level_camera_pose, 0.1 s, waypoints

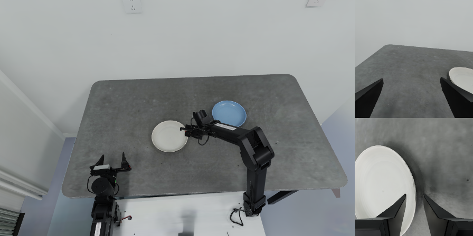R 40 940 538, -45 84 31, 88 47 4, 27. L -307 837 369, -7 13 99, 99 -8 9, 90. Camera 973, -2 82 57, 100 2 0
R510735384455584531588547504027 L423709342493513599599492509090

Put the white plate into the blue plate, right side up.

R509737384454583531588547504025
